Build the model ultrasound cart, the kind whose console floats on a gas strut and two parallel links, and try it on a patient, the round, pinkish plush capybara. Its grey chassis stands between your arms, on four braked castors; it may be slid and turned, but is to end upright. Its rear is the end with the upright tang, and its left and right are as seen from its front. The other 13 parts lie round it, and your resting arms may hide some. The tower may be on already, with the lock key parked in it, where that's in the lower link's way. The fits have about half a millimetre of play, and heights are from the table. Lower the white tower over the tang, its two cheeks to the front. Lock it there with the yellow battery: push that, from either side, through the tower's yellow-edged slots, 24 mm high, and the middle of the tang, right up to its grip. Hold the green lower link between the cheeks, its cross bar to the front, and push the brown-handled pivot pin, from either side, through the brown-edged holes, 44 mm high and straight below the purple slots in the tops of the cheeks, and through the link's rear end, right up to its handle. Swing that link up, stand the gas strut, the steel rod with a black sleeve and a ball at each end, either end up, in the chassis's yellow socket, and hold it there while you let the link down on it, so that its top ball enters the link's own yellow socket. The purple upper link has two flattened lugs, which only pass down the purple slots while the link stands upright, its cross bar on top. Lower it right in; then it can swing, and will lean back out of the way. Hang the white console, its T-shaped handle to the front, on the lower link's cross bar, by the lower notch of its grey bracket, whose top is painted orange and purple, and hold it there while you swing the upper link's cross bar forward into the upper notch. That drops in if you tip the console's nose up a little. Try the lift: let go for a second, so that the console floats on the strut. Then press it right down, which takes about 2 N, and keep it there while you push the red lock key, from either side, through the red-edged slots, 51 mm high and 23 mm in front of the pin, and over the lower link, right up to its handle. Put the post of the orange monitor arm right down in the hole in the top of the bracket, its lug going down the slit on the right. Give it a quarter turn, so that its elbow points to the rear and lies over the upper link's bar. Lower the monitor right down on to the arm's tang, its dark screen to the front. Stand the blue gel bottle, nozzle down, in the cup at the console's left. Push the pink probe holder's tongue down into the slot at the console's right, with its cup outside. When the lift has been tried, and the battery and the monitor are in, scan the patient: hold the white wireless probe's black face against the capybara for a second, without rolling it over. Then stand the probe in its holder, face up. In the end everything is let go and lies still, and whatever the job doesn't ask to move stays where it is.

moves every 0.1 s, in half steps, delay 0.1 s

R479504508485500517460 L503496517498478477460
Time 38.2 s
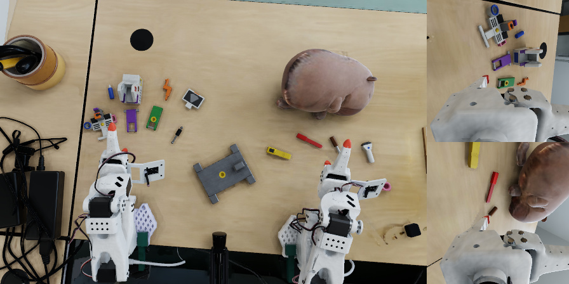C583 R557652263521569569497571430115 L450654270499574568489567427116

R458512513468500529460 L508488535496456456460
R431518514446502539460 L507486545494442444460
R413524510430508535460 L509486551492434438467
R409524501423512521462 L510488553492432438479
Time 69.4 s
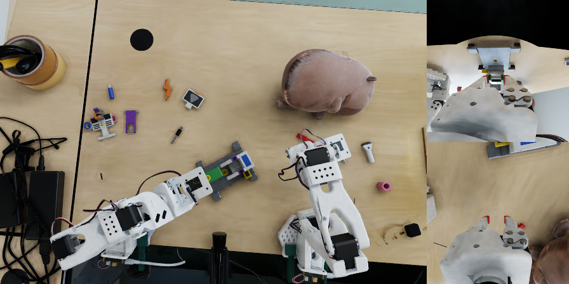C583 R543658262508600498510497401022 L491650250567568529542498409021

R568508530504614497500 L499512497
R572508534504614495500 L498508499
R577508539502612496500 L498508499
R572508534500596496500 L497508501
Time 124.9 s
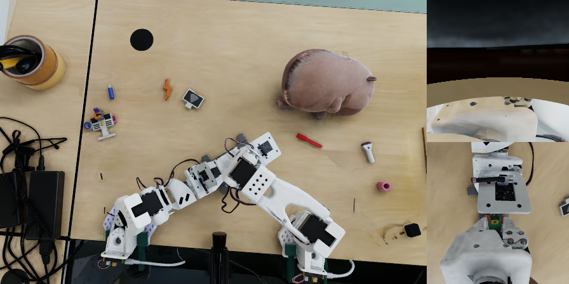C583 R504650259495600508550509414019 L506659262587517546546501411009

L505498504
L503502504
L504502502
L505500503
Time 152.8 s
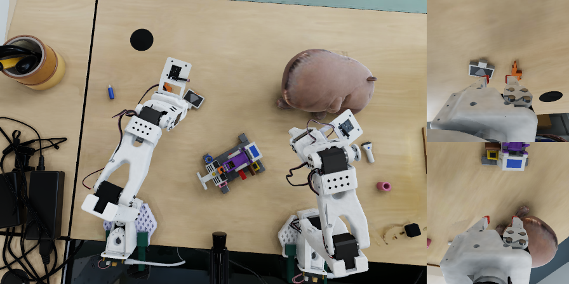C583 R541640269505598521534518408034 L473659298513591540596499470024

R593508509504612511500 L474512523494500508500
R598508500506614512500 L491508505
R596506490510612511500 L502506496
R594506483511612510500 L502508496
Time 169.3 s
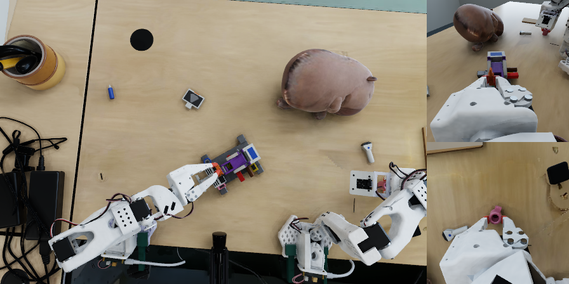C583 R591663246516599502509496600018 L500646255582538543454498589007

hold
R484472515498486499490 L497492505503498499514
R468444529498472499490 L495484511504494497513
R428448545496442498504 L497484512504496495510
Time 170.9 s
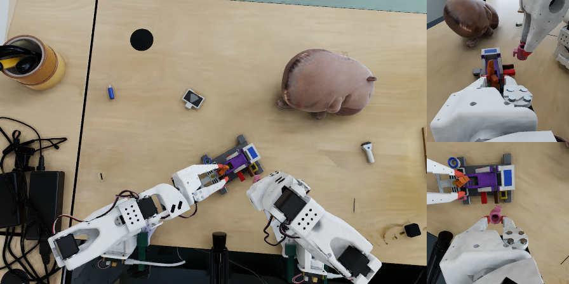C583 R515647246488599510419496441018 L503648253581545538460496591020

R441506443498440504500 L505484503503500493500
R467502467498468504490 L497484512505494494500
R490502489500490500490 L491482520505490494500
R497500496500498500504 L473472509505490494500
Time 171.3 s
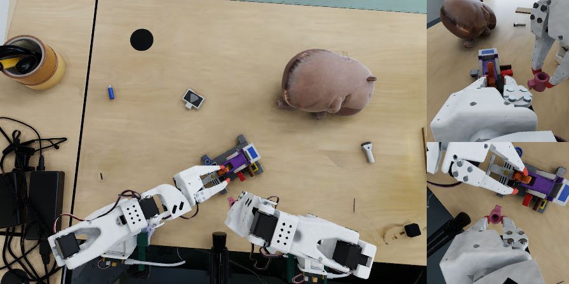C583 R508647239484598506436495423018 L503648253580546538460495591020

R497500496 L456462495505494494500
R497500496500498500490 L452446499506488492500
R497500496 L447440508506482492500
R498500499500498500504 L468448511508486488500
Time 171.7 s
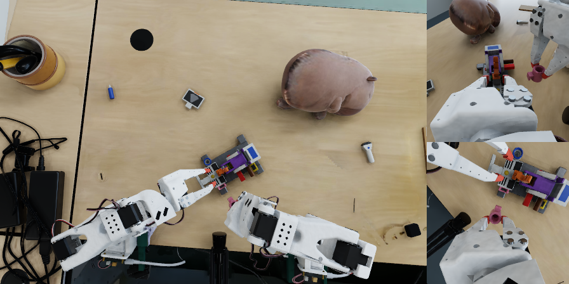C583 R508647239484598506437494423018 L494641252578547542455495589020

L489470508507492490500
R498500499500498500490 L497484507505496494500
L497484507506496492500
R500500500500500500504 L497484507505496494500
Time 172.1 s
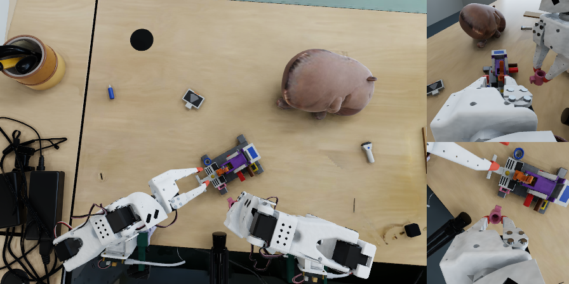C583 R508647239484598506437494423018 L493639252578545543453495588020

L497486507505496494500
R500500500500500500490 L497490505504498495500
L498494504
R500500500500500500504
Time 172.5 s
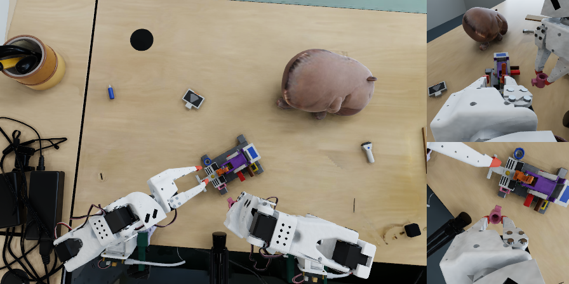C583 R508647239484598506437494423018 L493638253578543546452495587020

hold
R500500500500500500490
R491500520500508500490 L499508511475484492510
R484500539503516499504 L499520520449466487510
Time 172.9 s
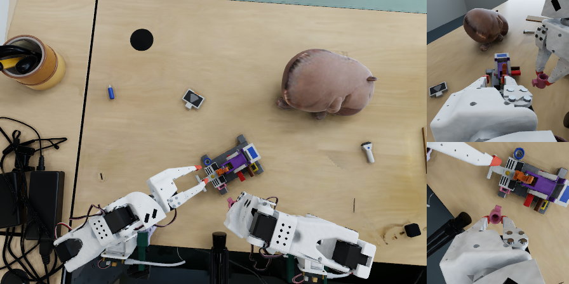C583 R506647239484598506437494422018 L492638254577543547448501585023

R487504536501514498500 L500524529432452481506
R492506525501510498490 L498524532423442475500
R498510514501506498490 L496524536425436471500
R503514508499504497504 L494526535427434472500
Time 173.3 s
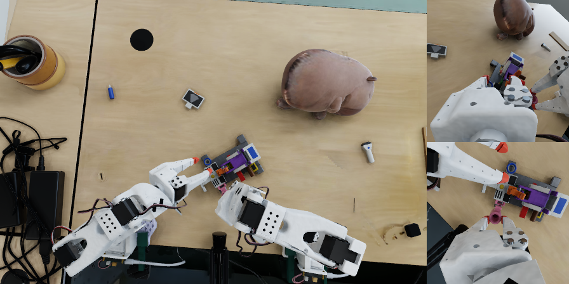C583 R504648244484598508432495426018 L492643261566556551425549544029

R505510504 L493526534429432473500
R505506504499502497490 L492524536432428470500
R505504504 L489524537435424469500
R505502504500504500504 L490526535437422470500
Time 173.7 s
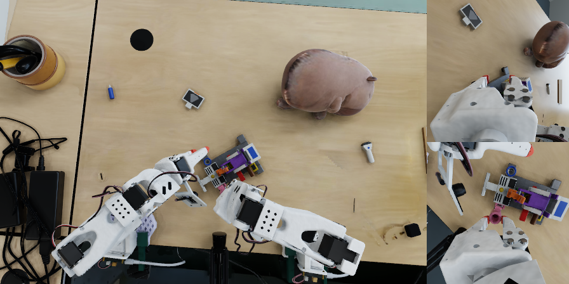C583 R503649245484598508433495426018 L490648268552569550434570472029

R504502502 L487526536441420470500
R503502504500502500490 L485526535445420472500
L484524534448416471500
R502500501500502500504 L484524534449414471500
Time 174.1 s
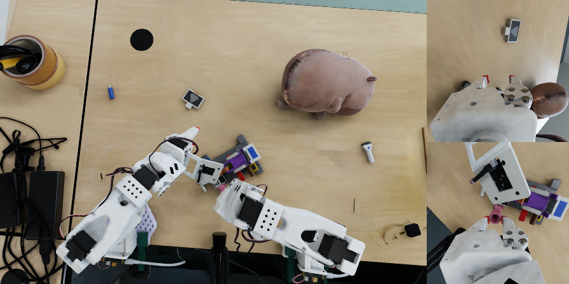C583 R504649245485598508432496427018 L486652276539579548486556419029

L480526533452414475500
R500500500500500500490 L478526532454412476500
L476526531457408475500
R502500501500500500504 L478524532460406477500
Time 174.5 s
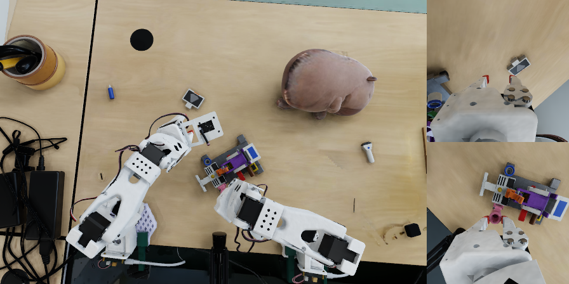C583 R504649245485599508432496427018 L482657283525588541552523418029

L481522526468422483500
R500500500500500500490 L483518521476438486500
L491510509487466494500
R500500500500500500504 L497504501496490498500
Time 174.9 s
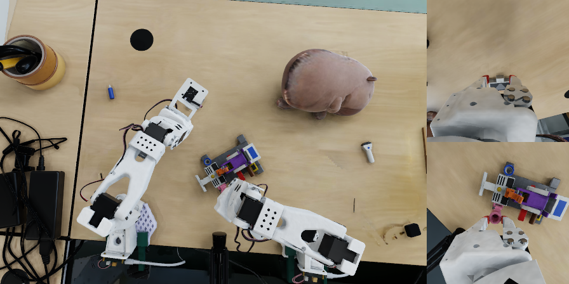C583 R504650245485599508432496427018 L478660287518592535584504446029

hold
R500500500500500500490
L501506498
R500500500500500500504 L499506497
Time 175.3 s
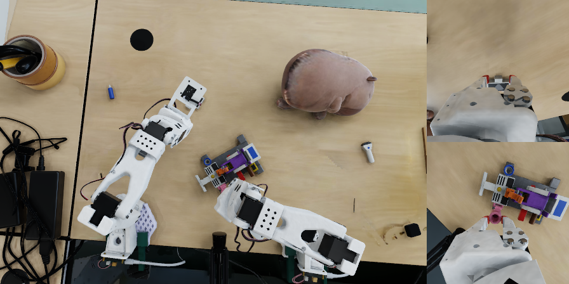C583 R504650245485599508432496427018 L478660287518592535585504447029

L499504497
R500500500500500500490
R498504495500496500490 L508506515
R498506490502492501504 L517514530
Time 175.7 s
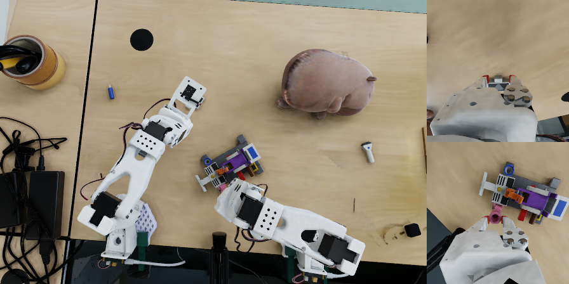C583 R504650245485599508432496427018 L479661287517593534585504447029

R499504493502492501500 L513508524
R499508497500496500490 L509506518
R499510497 L512510521
R499508497500498500504 L509510518
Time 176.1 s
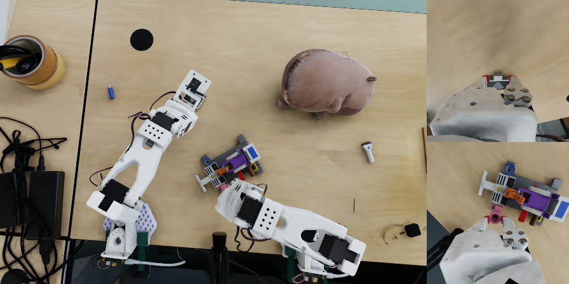C583 R504652245485599508433496426018 L481664292517593534585504447029

R501510498 L505510509
R502514496498498499490 L501512503
R502514496 L500516500498500499500
R502510496499498497504 L499510497
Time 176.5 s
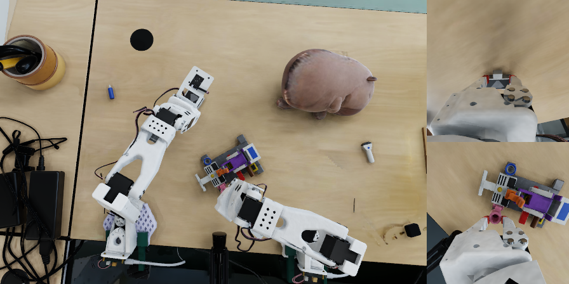C583 R504653245483598509433495426018 L482665294518592535585504447029

R502512496 L498506499
R500516496499500497490 L496504500499502502500
R500514496 L497504501
R503510495497500496504 L495504502
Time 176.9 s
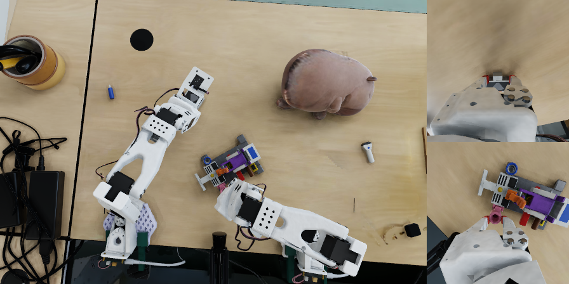C583 R504655245483598509433495426018 L482666293517592534585504447029

R504506497 L492504503
R503506495497500496490 L494502504502500501479
R503506495 L497502501500500500479
R504506495498498495504 L498502499500500500487
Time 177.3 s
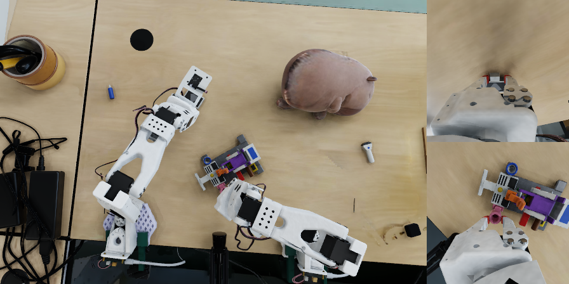C583 R504655245483598509433495426018 L481666294517592535585504448014

R504506495 L498502499500500500495
R502504496499500497490 L498504499499500502495
R501504498 L498504499499502502495
R501504498499500497504
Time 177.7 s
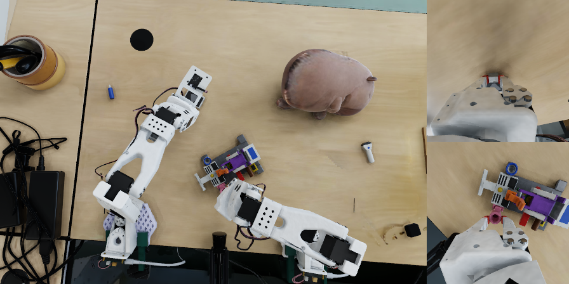C583 R504655245483598509433495426018 L481666294517592535585504448014

R503502499
R501502498498500499490
hold
R499498497500500500514
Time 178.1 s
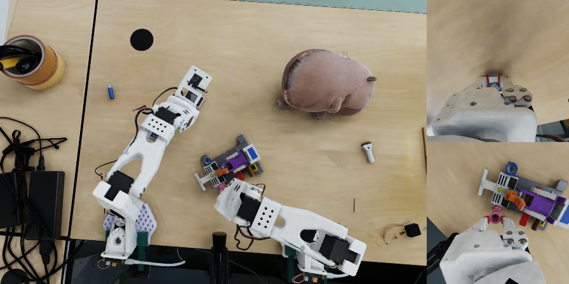C583 R504655245483598509433495426018 L481666294517592535585504447014

R498494495500500500512
R495494496500500500509
R494486499
R495488502
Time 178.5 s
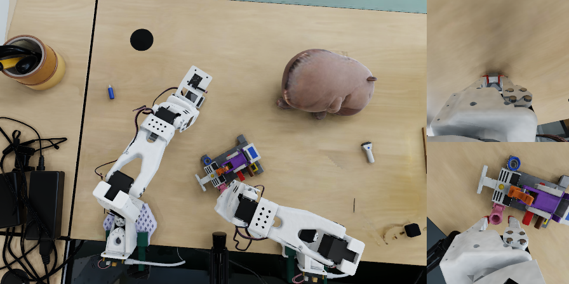C583 R505657244488599506433496426028 L481666294517592535585504447014

R492488503503500508500
R495464506504500506500
R496438509504502506500
R493450510505502509500
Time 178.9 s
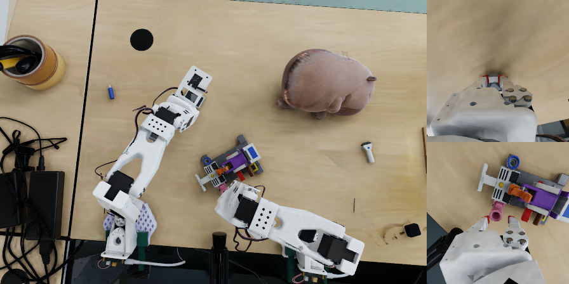C583 R505651244488599506433497426028 L481666294517592535585504447014

R495478506505500509500
R498490504
R497490505
R496488505504502506500
R496488505504500506500
R498492504
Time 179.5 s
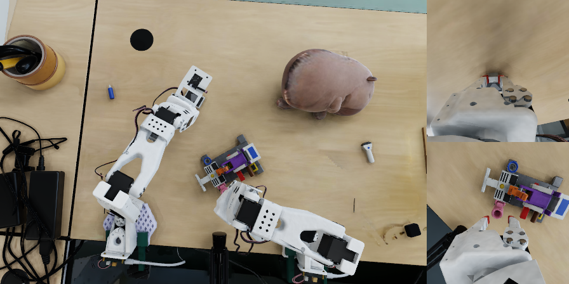C583 R504650244487599507433496426028 L481666294517592535585504447014

R499496502
hold
hold
hold
hold
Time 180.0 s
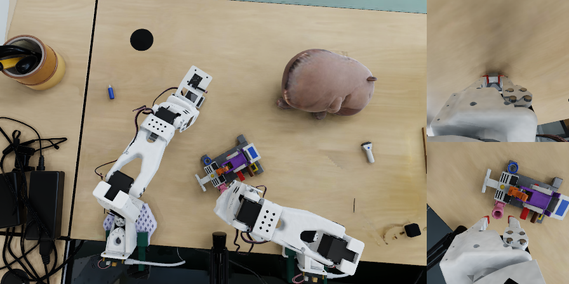C583 R504649244486599507433496426028 L481666294517592535585504447014

R525486523504506497500 L511464492508520502490
R548474547506514496500 L522430486517540506490
R577472561508522493500 L533426472529572514490
R596476563506524487500 L544430468543594516504
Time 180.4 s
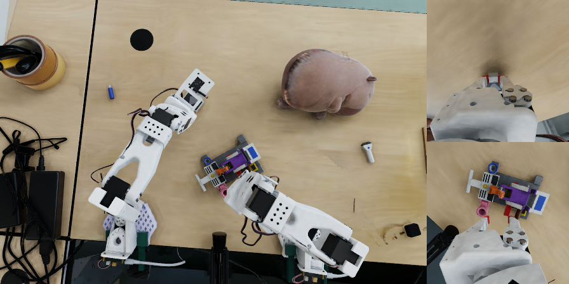C583 R513645252490599511427501431028 L482659292519591537567516427013

R601492566500526482500 L545444457546598520500
R600508570493528481500 L543444461550598520490
R607518560490528484500 L542446458552596520490
R613522547488528488500 L542446458554594521504
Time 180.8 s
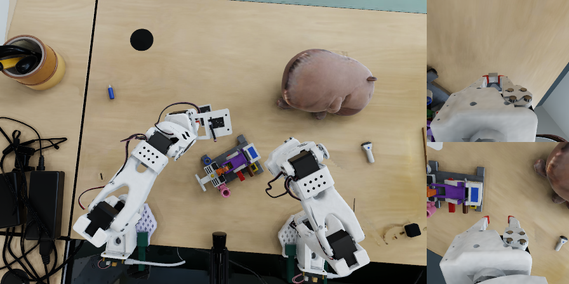C583 R535645266504599510417509445028 L489650284533583545499548412013

R618522527488528492500 L538450456559592521500
R620524513486526496500 L537450455561590520490
R619530501487524498500 L534450452565586522490
R619538497488524501500 L532448451568584521504
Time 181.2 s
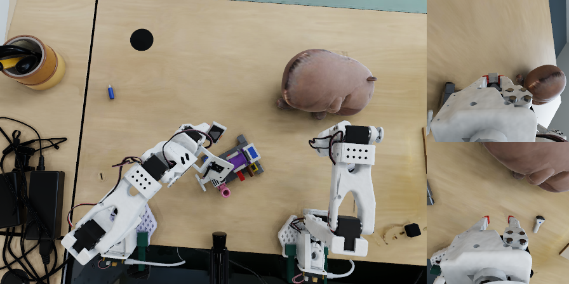C583 R560650269508600498408507460028 L495642276549572549440569459013

R613546494491520505500 L526452450572582521500
R607552493493518506500 L524452449575580520490
R587544488496514505500 L522454449577576519490
R571536485498512504500 L520456448581572516504
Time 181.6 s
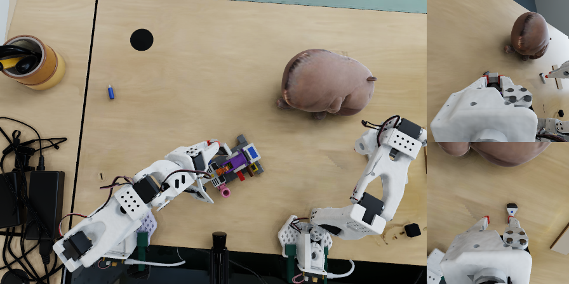C583 R581658267504600492404501472028 L500635266565559549424554535013

R539520492499508502500 L518460449582568514500
R512508499 L514464447584566515490
L512472457567552508490
L508478464550538502504
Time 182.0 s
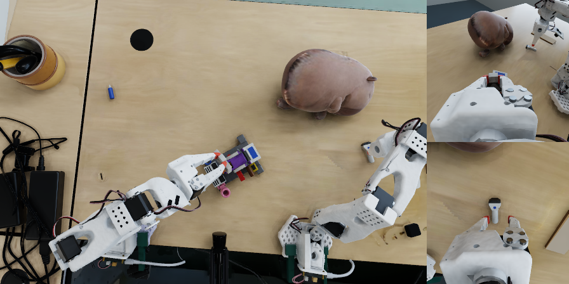C583 R586661266503600491403500475028 L502631258578544544447510584013

R502504501 L510492474527524499500
R502504501 L512502484509512495490
L510502489502508496490
L505492489503506495504
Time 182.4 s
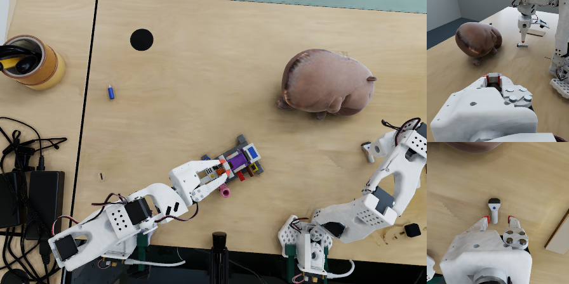C583 R586661266503600492403501475028 L503632255582540541455500589013

L504486491503506495500
L504486491503504495490
L504488491503504495490
L504488491503504495504
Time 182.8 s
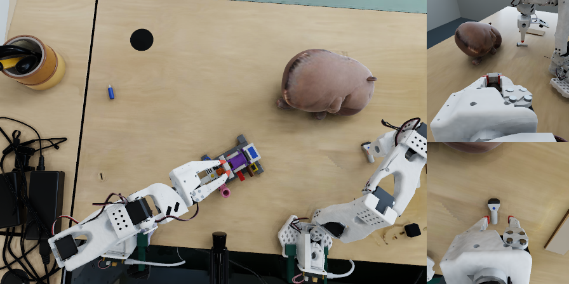C583 R586661266503600492403501475028 L504632255582540541456500590013

L503490495503502495500
L502494496502502496490
L501496498
L501496498501500498504
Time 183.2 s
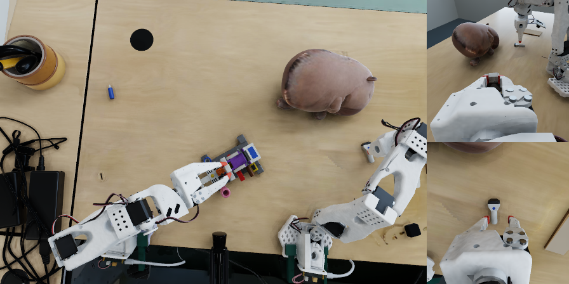C583 R586661266503600492403501475028 L504632254583540540457500590013

hold
R497512501499496502500 L500502500504502497490
R493524501499494502500 L500504500506502496490
R491524500496494503500 L498506499504502497504
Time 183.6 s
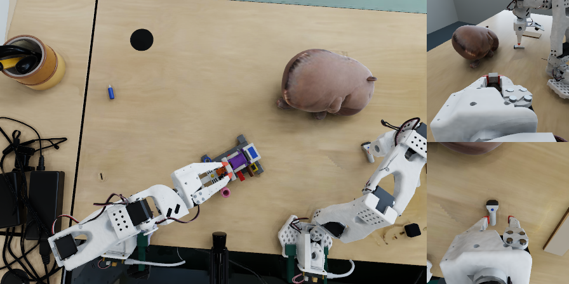C583 R586663267504600493403502474028 L504632254584537540458498591013

R494518499 L498508499
R497516501 L498510499501500498490
R497514501500500500500 L498508499
R500508500 L498510499500500500504
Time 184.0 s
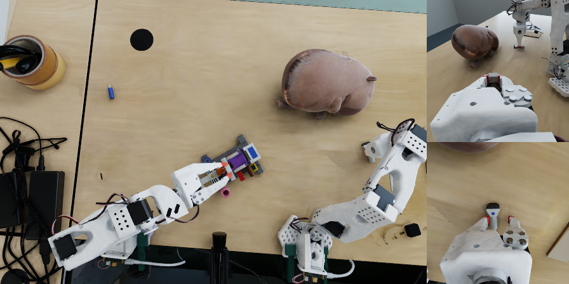C583 R587666266503600492403501474028 L504633254584536540458498591013

R505502498 L498514499
R505500498 L500512500500500500490
R504502500 L500504500
R504504500 L500502500500500500504
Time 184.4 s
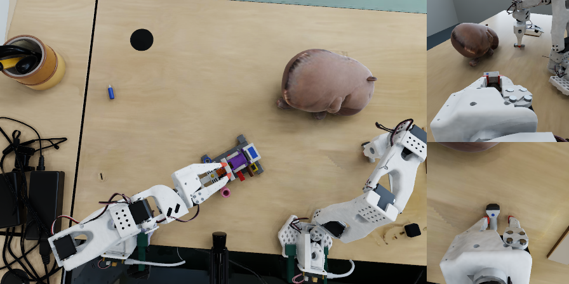C583 R587667267503600492404501473028 L504635254584536540458498591013

R501504498497502501478
R499504497497502501478 L498502499499500502490
R499504497497502501486
R499502497 L500500500500500500504
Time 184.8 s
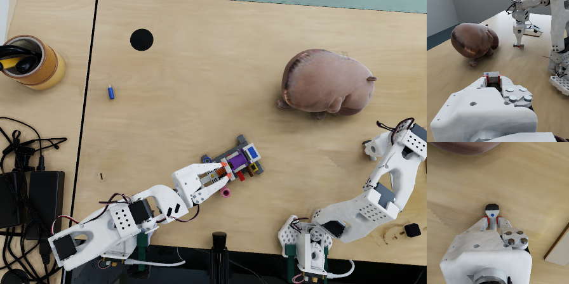C583 R587667267504600493404502473010 L504635254584536540458498591013

R497500496
R499502497 L498502499500500500490
hold
L500500500500500500504
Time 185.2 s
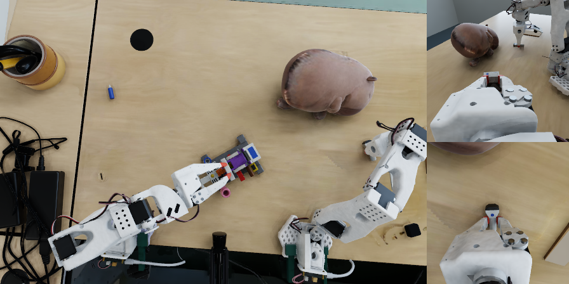C583 R587667267504600493404502473010 L504635254584536540458498591013

hold
L500500500500500500490
R495462511507484494490 L500504500498500499507
R491424520514468489490 L501506498497500496500
